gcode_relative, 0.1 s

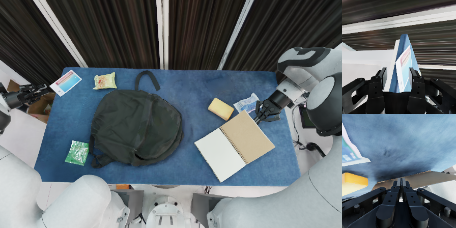R 396 -377 68, -57 55 -61, -80 -55 26, 1. L 520 663 18, 66 -67 -34, 17 -31 93, 38. Camera 95 11 844, 37 0 -93, 5 -100 2

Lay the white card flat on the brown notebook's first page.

T1 G91 G1 X0.0 Y0.0 Z0.0 A0.0 B0.0 C0.0 S0.4
T2 G91 G1 X-0.1 Y-0.4 Z-2.7 A-0.9 B0.0 C1.3 S38.3
